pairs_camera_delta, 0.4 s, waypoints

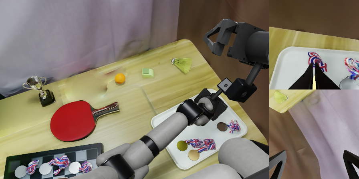R 198 -104 515, -34 -27 90, -90 -18 -40, 89. L 318 48 874, 66 -5 75, 56 69 -45, 3. Camera 825, 0 -54 -84

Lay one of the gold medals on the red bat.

L: position x=-1 y=+3 z=+1 rotation rx=-0.4 ry=-0.6 rz=+0.7 grip=-3
